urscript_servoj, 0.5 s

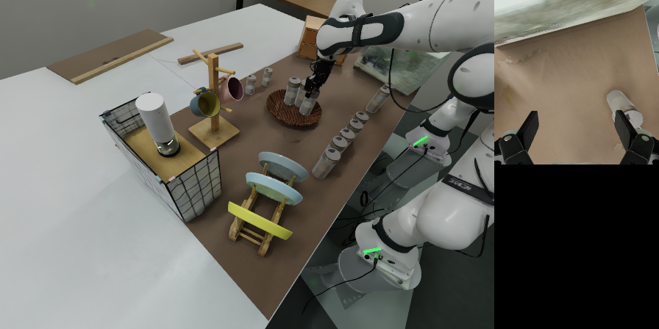R joints -12 -29 6 -133 2 104 107, 395 -408 243, 0 0 -100, -92 39 0, 87. L joints -11 16 -20 -103 5 116 -23, 558 110 112, -2 0 -100, -14 -99 0, 57. Camera 298 928 619, 32 -49 -81, -74 -66 11
servoj([-0.2101, -0.5129, 0.1090, -2.3282, 0.0407, 1.8087, 1.8615]) # right
rq_move(1) # right
servoj([-0.1928, 0.2833, -0.3404, -1.7920, 0.0959, 2.0301, -0.3980]) # left
rq_move(89) # left

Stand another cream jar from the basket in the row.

servoj([-0.1919, 0.2651, -0.3385, -1.8171, 0.0923, 2.0462, -0.4041]) # left
rq_move(205) # left
